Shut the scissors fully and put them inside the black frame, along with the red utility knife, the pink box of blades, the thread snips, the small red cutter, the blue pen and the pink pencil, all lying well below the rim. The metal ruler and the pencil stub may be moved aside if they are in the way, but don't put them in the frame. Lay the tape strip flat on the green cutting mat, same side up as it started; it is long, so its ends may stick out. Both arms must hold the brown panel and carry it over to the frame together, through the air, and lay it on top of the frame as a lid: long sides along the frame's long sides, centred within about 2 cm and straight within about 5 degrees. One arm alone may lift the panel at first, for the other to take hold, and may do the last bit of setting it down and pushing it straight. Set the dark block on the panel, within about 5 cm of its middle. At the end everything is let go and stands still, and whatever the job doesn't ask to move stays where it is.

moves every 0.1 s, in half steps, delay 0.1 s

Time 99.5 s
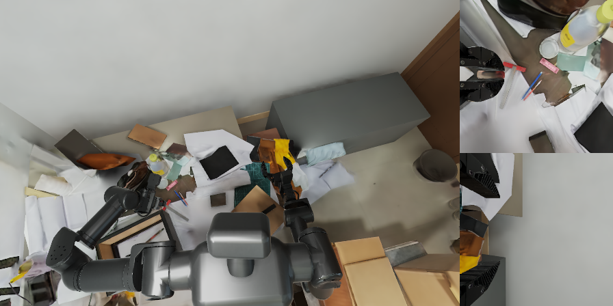C566 R557787373478525594597497524106e584749230 L409803310505598517597499475015e379693244

L483500445498512502490
L483502435500516500490
L473502418497520504490
L485504435496512501490
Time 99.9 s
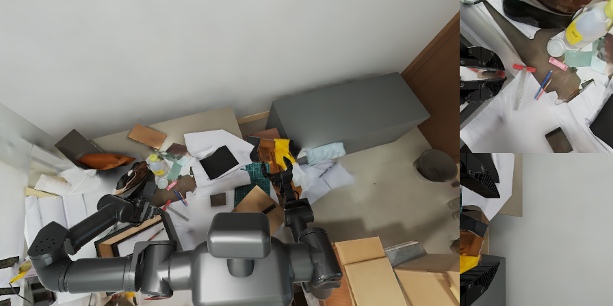C566 R557787373478525594597497524106e584749230 L405802300506598518594500465015e377675245

L484502439496510499490
L480500437498514500490
L472502422496518501490
L485502444498512502490
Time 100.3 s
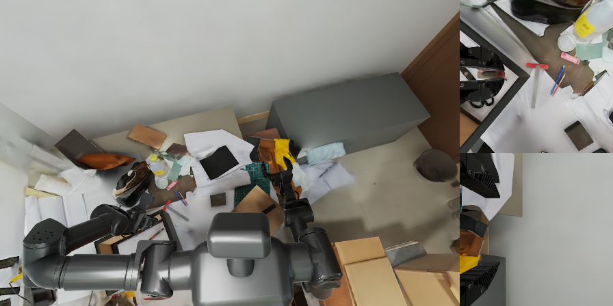C566 R557787373478525594597497524106e584749230 L401803289508598516590500455015e379664247

L483502443498510502490e509468511
L482500437500514500490
L475502418496516499490
L484502441496510499490
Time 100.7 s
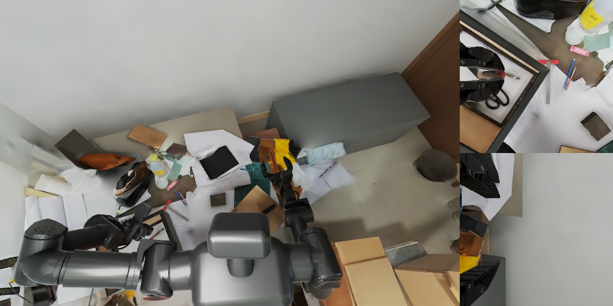C566 R557787373478525594597497524106e584749230 L398803277510598516585500447015e380658248

L481504447498510502490
L478508440500516500490
L470512421498518502490
L477508444498510502490
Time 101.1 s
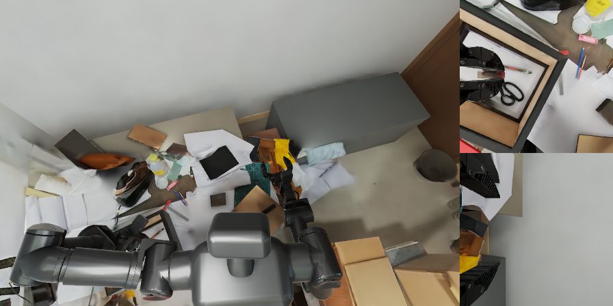C566 R557787373478525594597497524106e584749230 L394804266511598514579500438015e380657248

L480520453498512502490
L480534453500518500490
L478544438498520500490
L483530459498512502490
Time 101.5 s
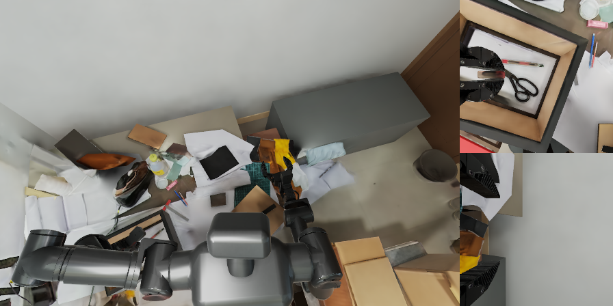C566 R557787373478525594597497524106e584749230 L391810256513598512571500429015e379662246

L488538472500510502490
L491556477502516500490
L490568470500518500490
L492544483500510500490
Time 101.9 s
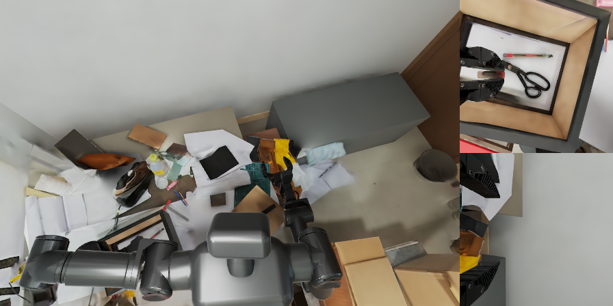C566 R557787373478525594597497524106e584749230 L389820250514598511563500422014e377671243

L493544491500510500490
L493560493500514500490
L495570491500514500490
L495548495502510502490
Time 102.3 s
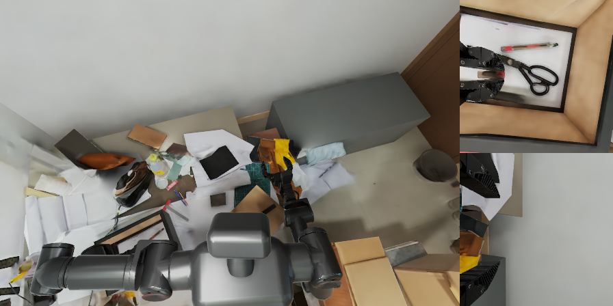C566 R557787373478525594597497524106e584749230 L388831247515598509555499417014e377682239

L494538497502508502490
L494536497500508500490
L496536497500506500490
L495528503502504500490
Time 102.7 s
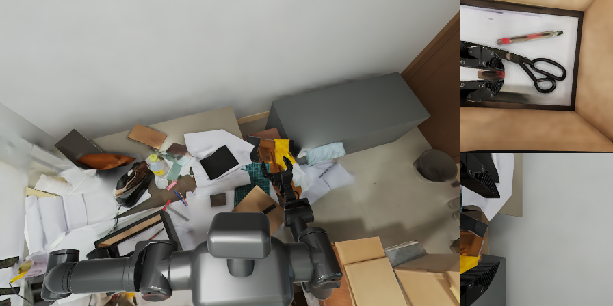C566 R557787373478525594597497524106e584749230 L387839246515599508550499414014e378690235

L498522502502504500490
L495518503
L497514504500504500490
L499512504
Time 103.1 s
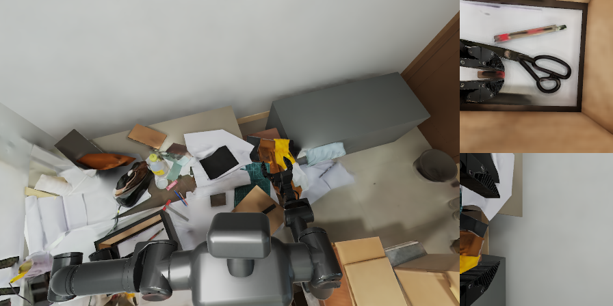C566 R557787373478525594597497524106e584749230 L387843245515599507548499412014e379695233

L499510504
L497510504502502500490
L497508504
L497508504
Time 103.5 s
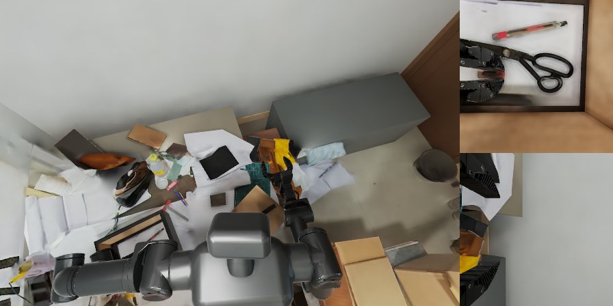C566 R557787373478525594597497524106e584749230 L387845245515599508547500412014e379697233

L499506504500502500515
L499502504500502500515
L499500506502500500513
L499500504502500500505
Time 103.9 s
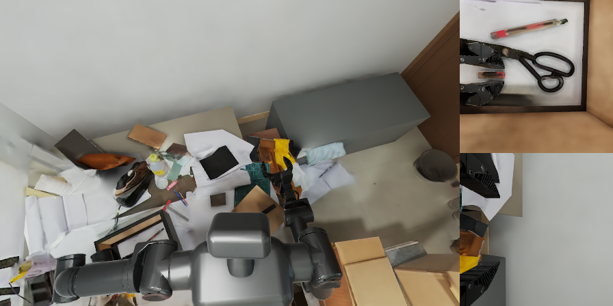C566 R557787373478525594597497524106e584749230 L387846245516599507546499411027e379697233

hold
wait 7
L504454517503498494500
L508408531508498487500
L505386537508500485500
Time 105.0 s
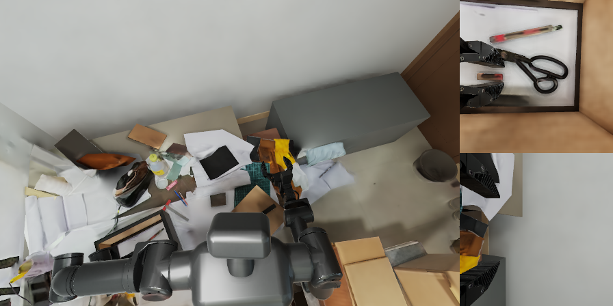C566 R557787373478525594597497524106e584749230 L388837250520597512547501412028e378691235

L510390528506500485500
L513394538508498485500
L512398544508496487500
L518412563508496489500
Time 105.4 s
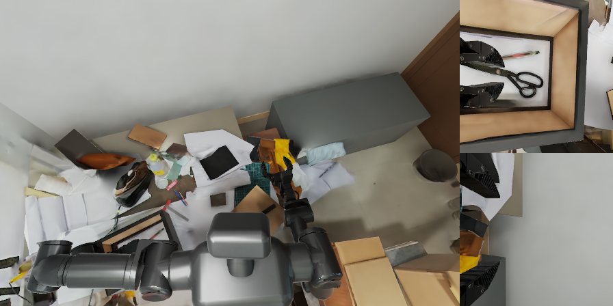C566 R557787373478525594597497524106e584749230 L390815258530594518549501413028e377673243

L522424580505496491500
L525450582505496495500
L522470580
L523480570502498498500
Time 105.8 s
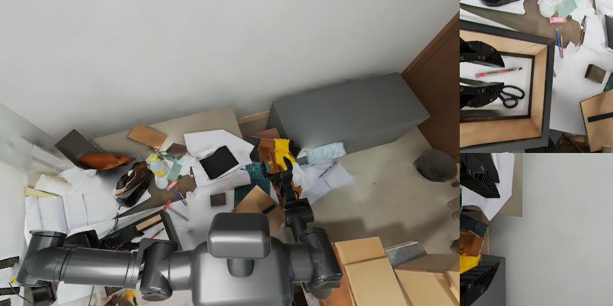C566 R557787373478525594597497524106e584749230 L394805273533592521551502414028e379664247

L513484550
L514492548502498500506
L516498561500496500506
L524496578502496500505
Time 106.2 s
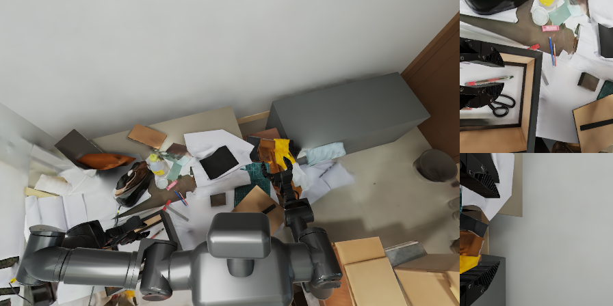C566 R557787373478525594597497524106e584749230 L396803284532592523553503415032e379663248

L517498553
L517496551
L518500559500496500500
L523496580
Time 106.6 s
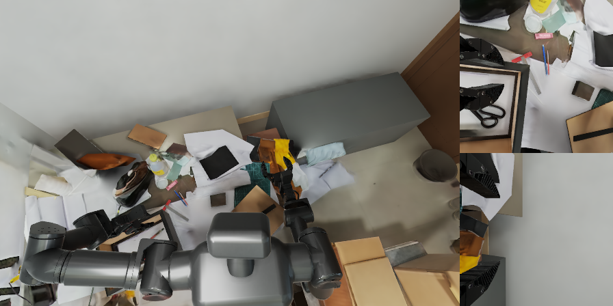C566 R557787373478525594597497524106e584749230 L399803296530592524555504417033e378665248

L519496553
L515496554502498500500
L516500561500496502500
L522496576502496500500
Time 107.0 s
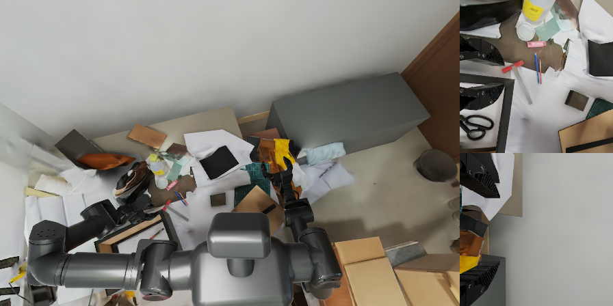C566 R557787373478525594597497524106e584749230 L402803307529592525557504418033e378671247

L519494553
L515500553502496502505
L514508560499494504505
L524506576502494502500
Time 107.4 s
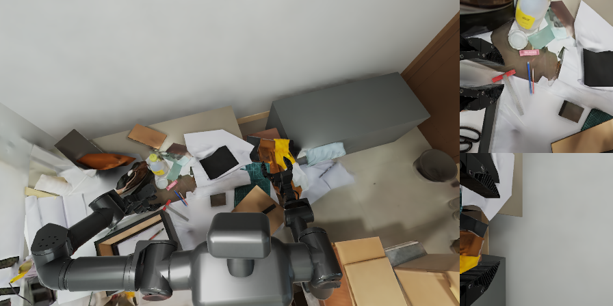C566 R557787373478525594597497524106e584749230 L405804318526593525559505419037e378684244

L518498559
L519506557502494500500
L514522560499494506500
L525532568497494504500
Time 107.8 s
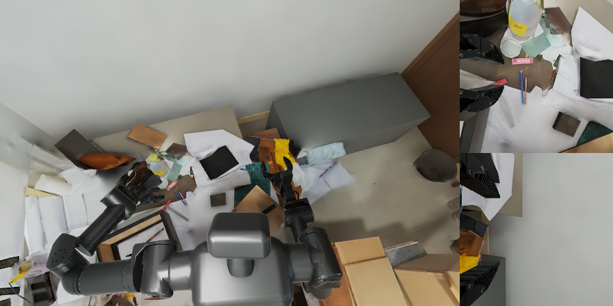C566 R557787373478525594597497524106e584749230 L407808329522594526561507421038e381703242

L518516549
L512526542497496506500
L509546542495492509500e543564542
L522556545495492507500e552570551
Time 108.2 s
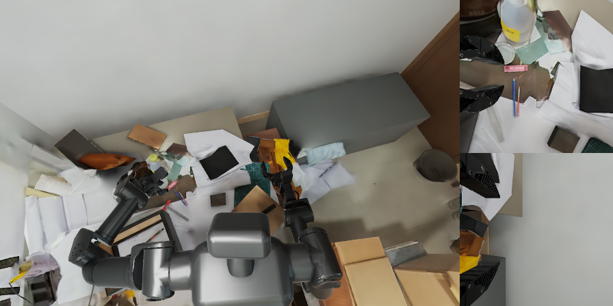C566 R557787373478525594597497524106e584749230 L410814339517595525564509423038e388717249

L514536530495496505500
L509538525495496507500
L504552531494494511500
L514562530492494511500
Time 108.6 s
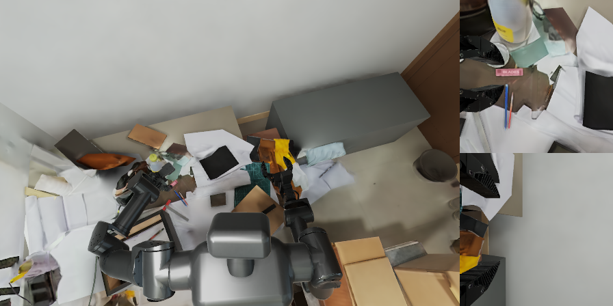C566 R557787373478525594597497524106e584749230 L411824346510597523566510426038e396726257

L509544523493494507500
L503534521495496505500
L500532518495496507500
L506532515495496505500
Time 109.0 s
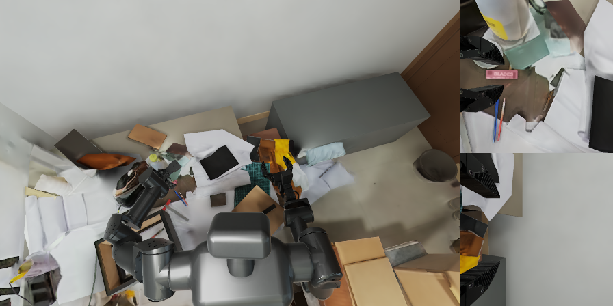C566 R557787373478525594597497524106e584749230 L413832350504598519568511428038e404731266

L504526513497498506500
L501520510
L503516508497498504500
L501512508
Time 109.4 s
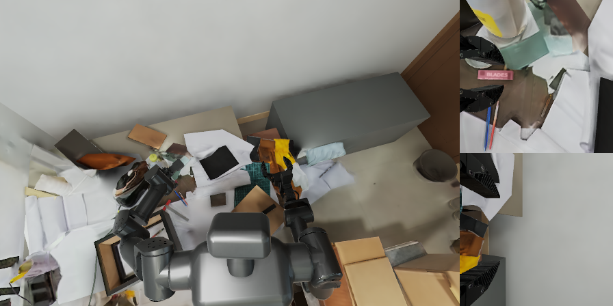C566 R557787373478525594597497524106e584749230 L413837352501598517569512429038e409733270

L501510506
L499508506500500502500
L499508504497498504500
L501508506
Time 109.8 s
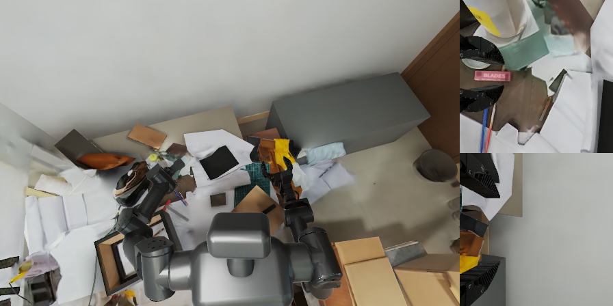C566 R557787373478525594597497524106e584749230 L413838354500599516570512429038e412734272

L501508506
L500504502
hold
hold
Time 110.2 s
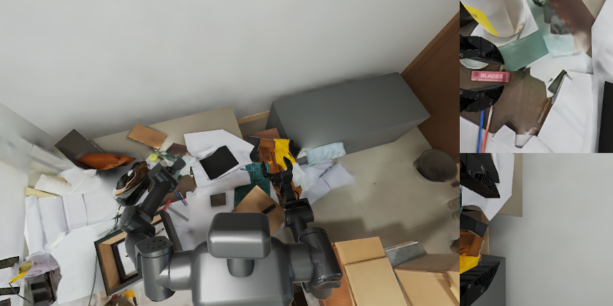C566 R557787373478525594597497524106e584749230 L414839354499599516570512430038e413734274

hold
L500504500
L500508500
L500510498
L500508500
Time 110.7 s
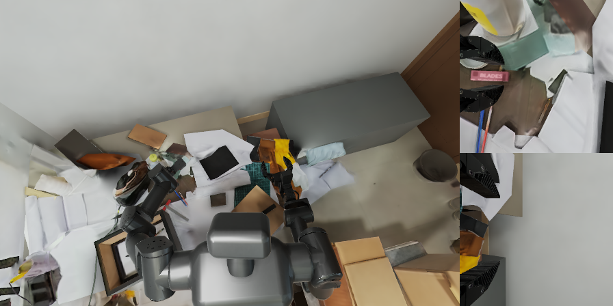C566 R557787373478525594597497524106e584749230 L414841354499599516570512429038e414735274

L500508498
L500510498
L502512498
L500508498
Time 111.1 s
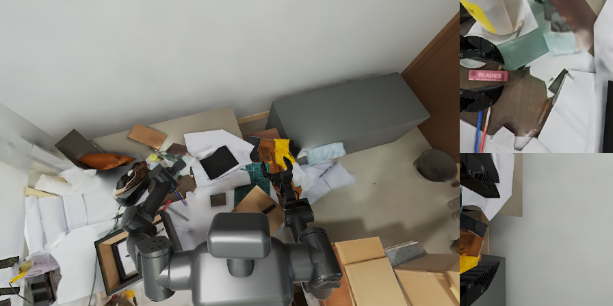C566 R557787373478525594597497524106e584749230 L414842354499599516570512429038e415735274

L500508498
L500510500
L500506500
L500506500
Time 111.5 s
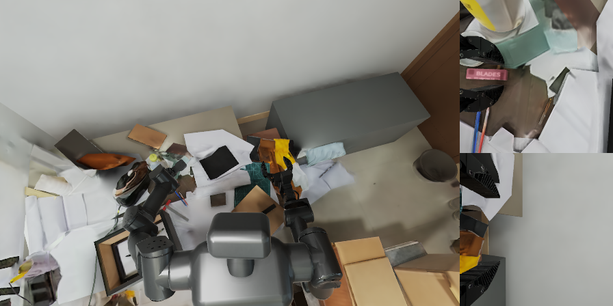C566 R557787373478525594597497524106e584749230 L414844354499599516570512429038e416735275

L498508502
L500510500
L500510500
L500506500500502500470
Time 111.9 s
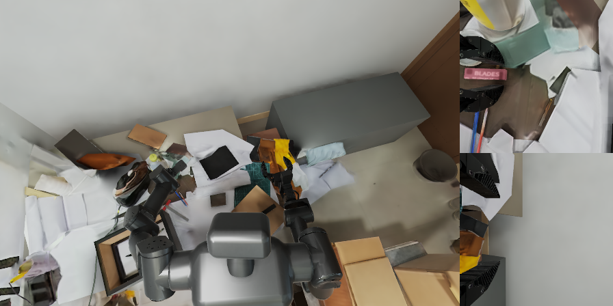C566 R557787373478525594597497524106e584749230 L414846354499599516570512429038e417736275

L500502500500502500470
L500500502500500500477
L498500500500500500491
L498500500500500500491
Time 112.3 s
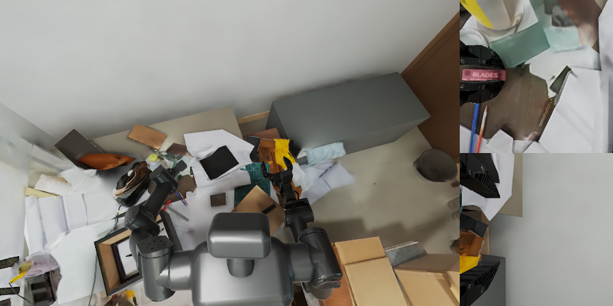C566 R557787373478525594597497524106e584749230 L414846354499599516569512429018e416735275

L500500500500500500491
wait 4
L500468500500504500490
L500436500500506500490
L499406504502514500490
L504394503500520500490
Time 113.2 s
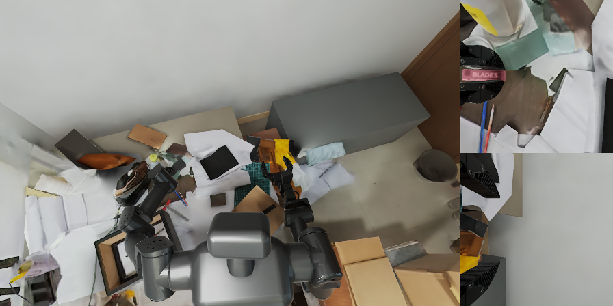C566 R557787373478525594597497524106e584749230 L414835354500599516566512426018e410732273

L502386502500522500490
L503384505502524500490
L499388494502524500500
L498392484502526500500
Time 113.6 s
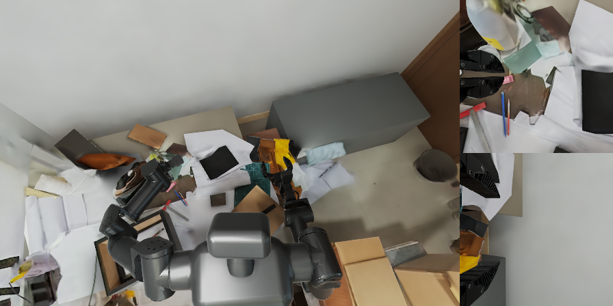C566 R557787373478525594597497524106e584749230 L414813353503599515553511416005e398723268

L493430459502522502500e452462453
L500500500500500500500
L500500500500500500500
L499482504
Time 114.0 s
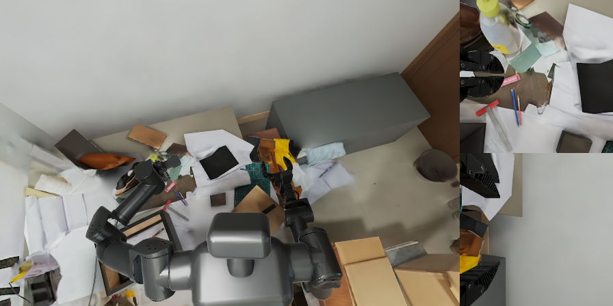C566 R557787373478525594597497524106e584749230 L414806350504599516547512413004e393719265

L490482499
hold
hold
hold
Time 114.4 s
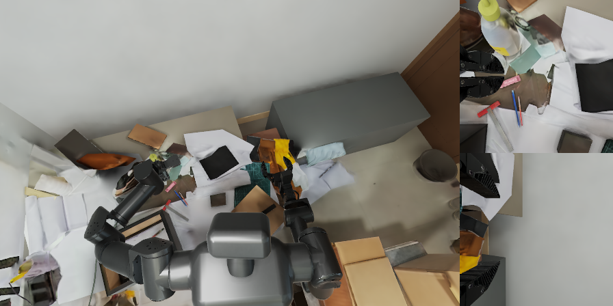C566 R557787373478525594597497524106e584749230 L413804350503599517546513412004e392718264

hold
L500518500499516504528
L496538497497530508528
L491552491495536509522
L489552492495536509508
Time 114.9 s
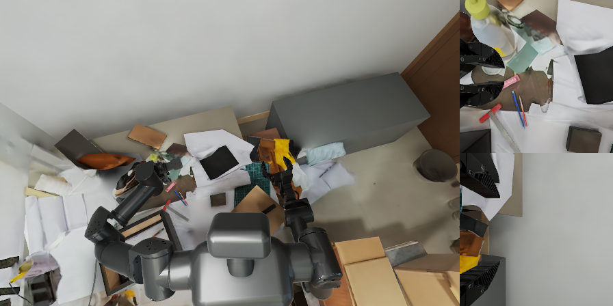C566 R557787373478525594597497524106e584749230 L413809350502599515529514405030e392718265

L491550493495536509500
L493548493495536509500
L495544493495536509508
L493542493495536509508
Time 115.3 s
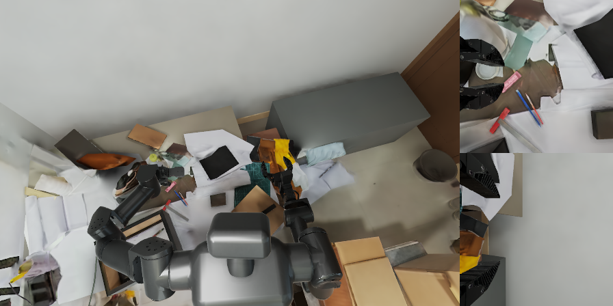C566 R557787373478525594597497524106e584749230 L412819349499599512502512401033e394719266

L495540495495536509516
L494538497497536510512
L494534497497536508520
L494532497497536510515
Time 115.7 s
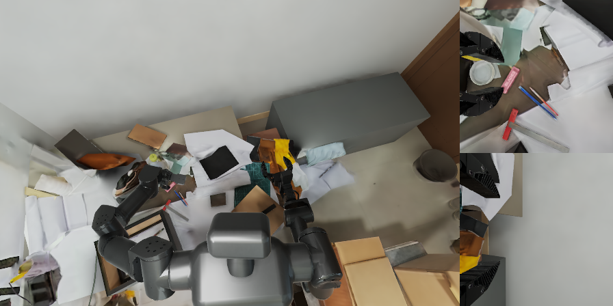C566 R557787373478525594597497524106e584749230 L411826348496599510475509404051e396719269

L492530499497536510523
L496528497497536508517
L492530499497536510525
L494532499497536510518
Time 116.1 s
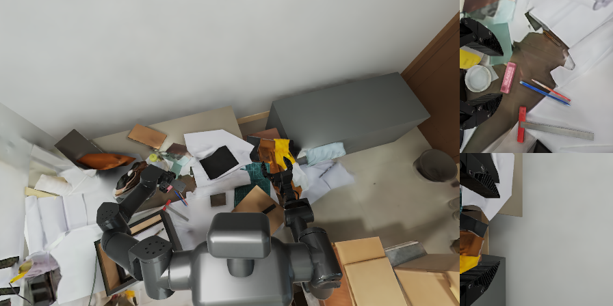C566 R557787373478525594597497524106e584749230 L410832347492599509450504414076e398720273

L498532500497526506522
L496528499497514504515
L498522500499508504509e517516506
L500518502500506502500e516514502
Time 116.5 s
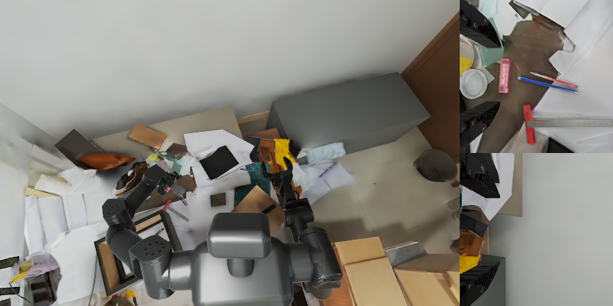C566 R557787373478525594597497524106e584749230 L409837347490599509438501422098e401722276

L500516500
L498514502500504500500
L500512502
L500510500500504502500
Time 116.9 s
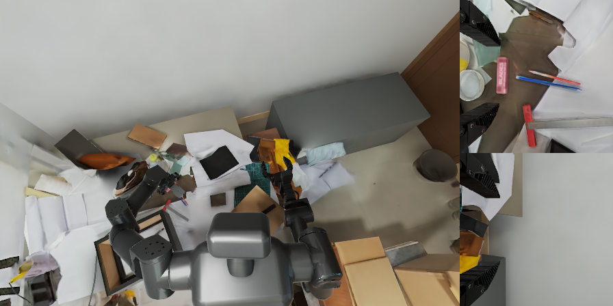C566 R557787373478525594597497524106e584749230 L409840347490599509436501423099e403723277

L500510502
L500510502500504502500
L502506502
hold
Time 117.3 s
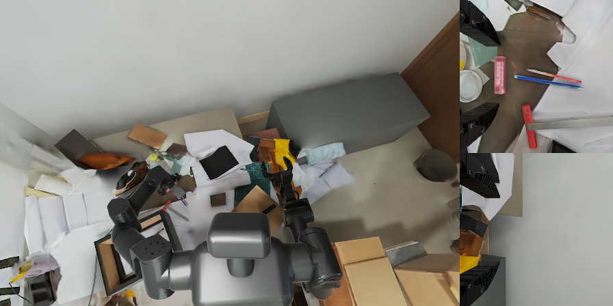C566 R557787373478525594597497524106e584749230 L409842347489599509434499424099e405724278

hold
hold
L500504502
L500508500
L500510498
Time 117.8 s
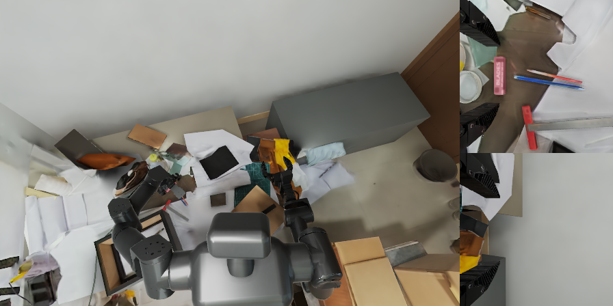C566 R557787373478525594597497524106e584749230 L409843347489599509434500425099e405724278

L500510498
L500512498
L500512498
L500512498
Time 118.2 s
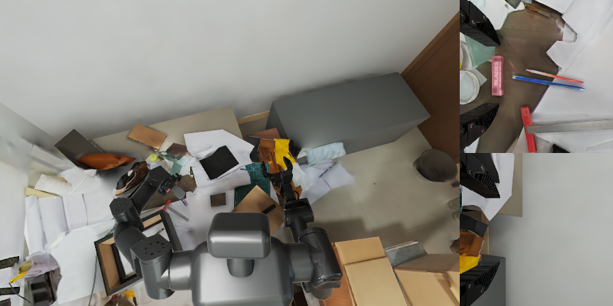C566 R557787373478525594597497524106e584749230 L409845347489599509434500425099e407725279

L500510498
L498510498
L500510498
L500510498
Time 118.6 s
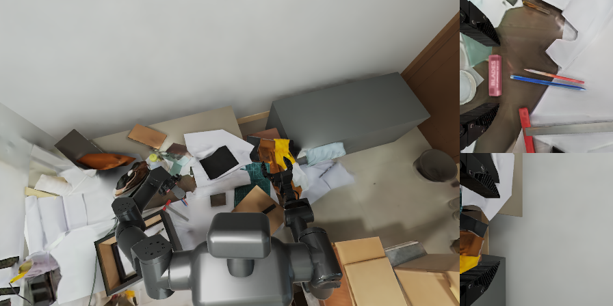C566 R557787373478525594597497524106e584749230 L409846347489599509434500425099e408726280

L500508498
L500508498
L500510498
L500508498
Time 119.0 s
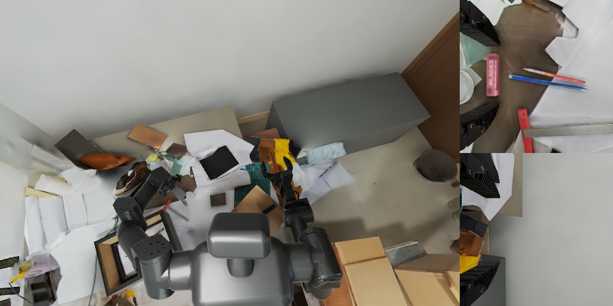C566 R557787373478525594597497524106e584749230 L409848347489599509434500425099e409727280

L500504498500498500465
L500502500500498500465
L500500498500500500470
L500500500500500500485
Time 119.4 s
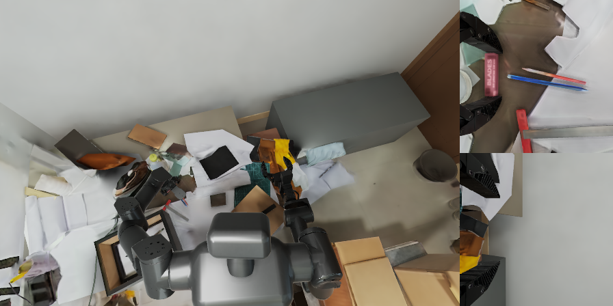C566 R557787373478525594597497524106e584749230 L409848347489599509435500424078e409727280

L500500498500500500487
L498500500500500500487
L500500500500500500487
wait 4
L497470490498498498490
L495438479497496495490
L487412462495494489490
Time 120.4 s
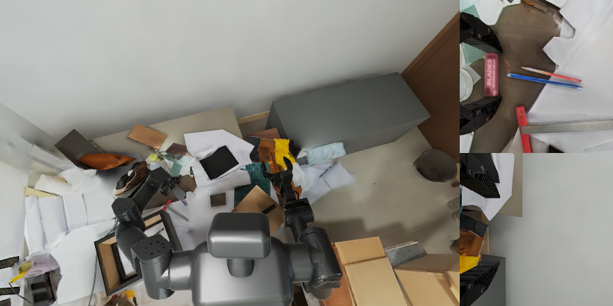C566 R557787373478525594597497524106e584749230 L408843344490599507436499423078e404723276

L491404448492494485490
L484402439490492486490
L488400440492492487490
L485404435492492487490
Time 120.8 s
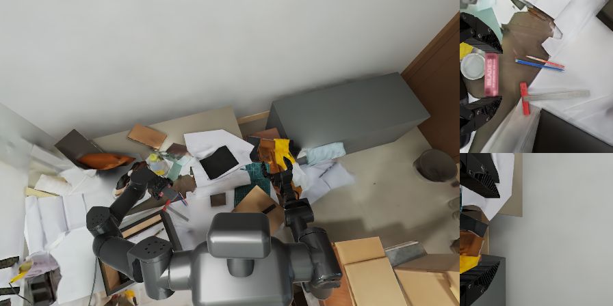C566 R557787373478525594597497524106e584749230 L405823333500600500441500419078e389712264

L481410429492492487490
L479424416493492489490
L476434406493492491490
L480458412495494493490
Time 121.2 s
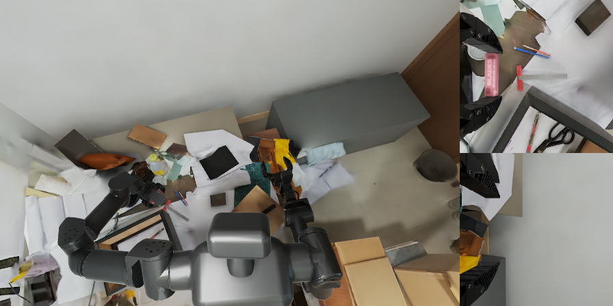C566 R557787373478525594597497524106e584749230 L401807316508600495447500415078e380697252

L482474425496494497490
L486484425496494497490
L491492448
L489498446
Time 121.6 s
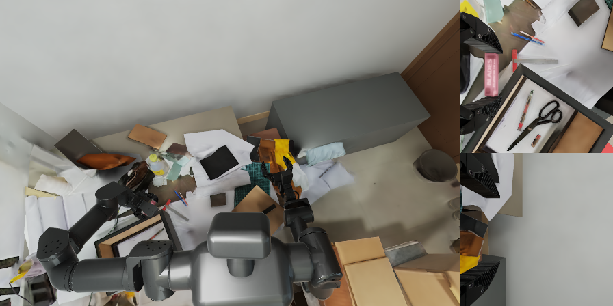C566 R557787373478525594597497524106e584749230 L396803303510599494450499413078e377686243

L489500436500496498490
L478500420498494500490
L487500444
L489504446498496500490
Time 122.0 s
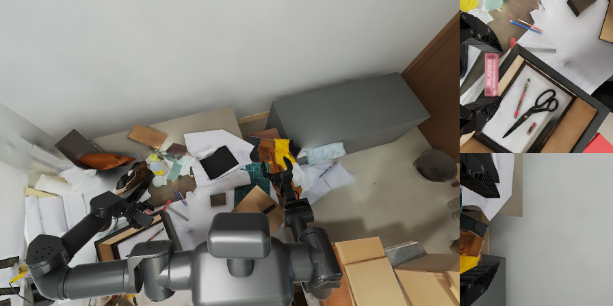C566 R557787373478525594597497524106e584749230 L393802292510599494453500412078e377678238

L486506438
L481506419498494502490e503448490
L489504444e504462501
L491518448498496502490
